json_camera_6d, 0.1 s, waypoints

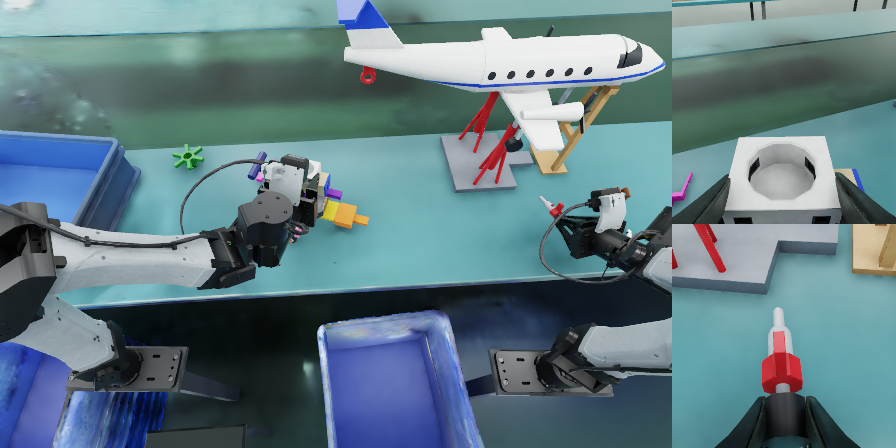R 494 -6 755, -24 -43 87, 97 -19 17, 20. L -62 -90 661, 27 -73 62, 96 24 -14, 48. Camera 714, -1 -49 -87
{"right": {"position": [0.494, -0.006, 0.755], "rotation": [-0.094, -0.881, -0.463, 0.966, -0.193, 0.172], "gripper": 0.020}, "left": {"position": [-0.062, -0.090, 0.661], "rotation": [0.047, -0.634, -0.772, 0.960, 0.241, -0.140], "gripper": 0.048}}

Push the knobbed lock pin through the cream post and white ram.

{"right": {"position": [0.476, 0.002, 0.728], "rotation": [-0.115, -0.840, -0.530, 0.970, -0.209, 0.120], "gripper": 0.008}, "left": {"position": [-0.062, -0.090, 0.661], "rotation": [0.049, -0.632, -0.774, 0.958, 0.249, -0.143], "gripper": 0.046}}
